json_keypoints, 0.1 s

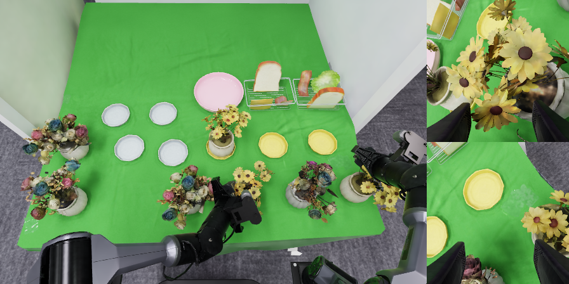R 277 -447 225, 58 -12 -81, -54 -80 -27, 56. L 229 -90 145, 71 -41 -58, -71 -39 -59, 50. Camera 12 -13 855, 47 -2 -88, -3 -100 1
{"right": {"points": [207.5, -432.8, 321.4, 297.6, -416.4, 235.0, 256.6, -477.2, 214.2]}, "left": {"points": [143.5, -41.8, 214.3, 203.8, -104.2, 124.3, 253.3, -76.6, 165.6]}}

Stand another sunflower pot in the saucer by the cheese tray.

{"right": {"points": [165.0, -435.9, 318.1, 264.0, -432.0, 240.6, 216.0, -483.1, 213.2]}, "left": {"points": [143.6, -41.7, 214.5, 203.8, -104.1, 124.5, 253.5, -76.4, 165.9]}}
